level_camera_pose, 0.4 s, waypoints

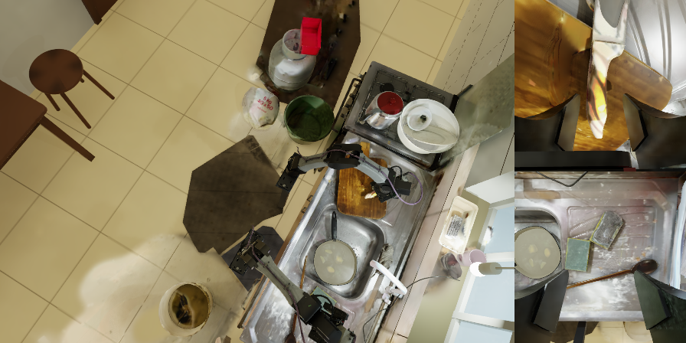R 269 1361 -152, 57 75 -32, -50 0 -87, 86. L 602 1575 426, 32 94 13, 39 0 -92, 56. Camera 1638, 0 95 32, 100 0 0
R567840212557575468450500413086 L651894356532594513539500408056

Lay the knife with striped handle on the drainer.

R567840212557575468450500413087 L649898357530594513538501408056
